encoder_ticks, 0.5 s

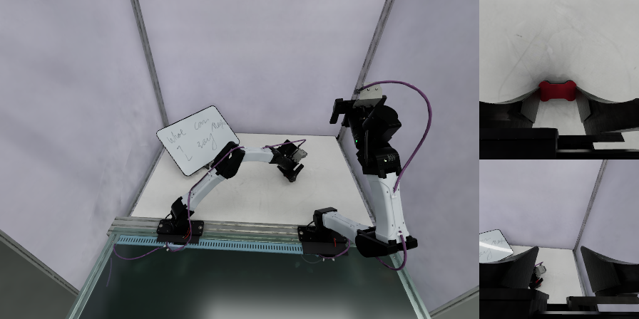R joints 16 37 86 -33 16 -12, 172 -312 533, 96 0 26, -4 -99 13, 88. L joints -56 145 120 -22 2 2, 350 -213 22, 37 -59 -72, -85 -53 0, 66. Camera -538 17 894, 75 4 -66, 6 -100 0
2234,2474,3029,1676,2234,1909,88,1411,3698,3419,1803,2066,2066,66

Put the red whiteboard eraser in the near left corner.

2234,2474,3029,1676,2234,1909,88,1413,3638,3397,1761,2068,2066,62
